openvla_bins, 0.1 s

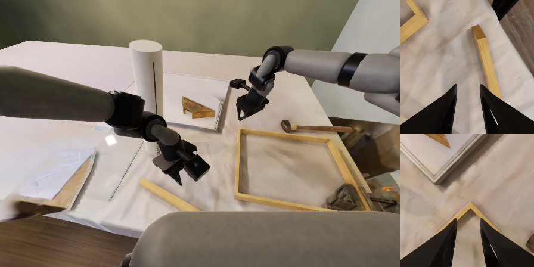R 168 -67 626, -16 54 82, 83 -38 41, 35. L -45 125 456, 22 82 52, -72 50 -49, 35. Base. Camera 495, 1 -70 -71

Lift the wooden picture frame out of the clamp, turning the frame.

139 131 125 126 133 129 101 140 125 129 131 133 135 103 128 128 128
